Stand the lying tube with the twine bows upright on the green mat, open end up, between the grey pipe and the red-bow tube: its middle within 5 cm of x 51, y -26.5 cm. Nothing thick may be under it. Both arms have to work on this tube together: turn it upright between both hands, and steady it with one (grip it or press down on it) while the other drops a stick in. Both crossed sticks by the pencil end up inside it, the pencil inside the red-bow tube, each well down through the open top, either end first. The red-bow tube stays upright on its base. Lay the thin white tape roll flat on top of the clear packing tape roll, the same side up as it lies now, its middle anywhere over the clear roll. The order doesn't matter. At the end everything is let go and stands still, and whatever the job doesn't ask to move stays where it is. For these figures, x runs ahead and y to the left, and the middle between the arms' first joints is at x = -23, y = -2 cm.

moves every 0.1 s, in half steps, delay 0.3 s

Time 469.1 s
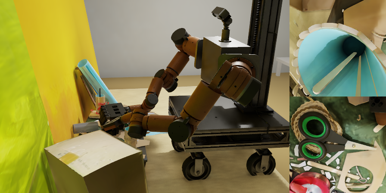C520 R441726706480598503597521485026e533657783 L473718668550587502413550504151e551658583

R496500500
R496500500
Re506492483
Re504494484
Re505498488
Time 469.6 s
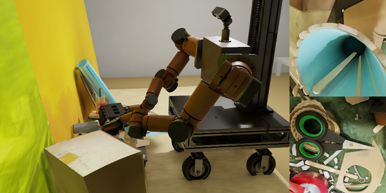C520 R440726706480598503597521485026e533656781 L473718668550587502413550504151e551658583

Re507500489
Re507500489
R502498502498500500506e490502515 L500500502
R506496505498498498506e479502532 L502500502
R506496505 L502500502
R504494504498498498500
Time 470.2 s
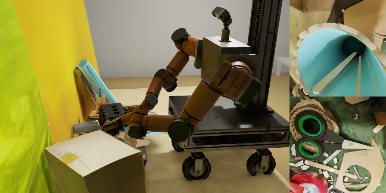C520 R440726706479598503597521485028e533655781 L473718668550587502413550504151e551658583

R504496502
R502498504498500498500 L500500504
R504498504498498498500 L501502506
R504498504 L502502504
R500502504
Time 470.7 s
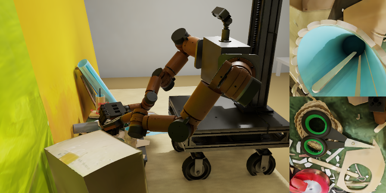C520 R441724707481598502597519487032e529656788 L473718668550587502413550504151e551658584

L500504500
L500504500
L500504500
hold
L500504500
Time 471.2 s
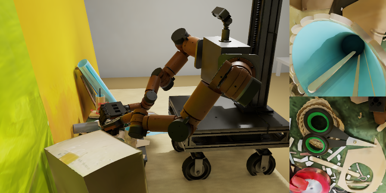C520 R442724707482598501598518487032e528656790 L473719669550587502413550504151e551658584

L500504500
L500502500502500498500
L498500498504500496500
hold
L498500496504500496500
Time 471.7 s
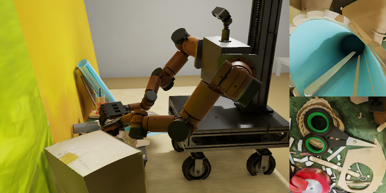C520 R442724707482598501598518487032e528656790 L473719669550586502414550504151e551658584

Re492492499 L498500496507500495500
Re492492499
L498500498504500498500
L498498496506500497500
L500500498506500497500
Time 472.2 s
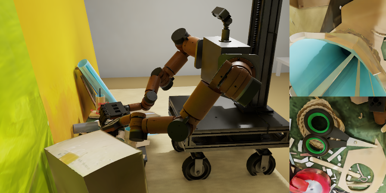C520 R442725707482598501598518487032e527655790 L472719668553584506415553506151e550658584

hold
hold
hold
hold
hold
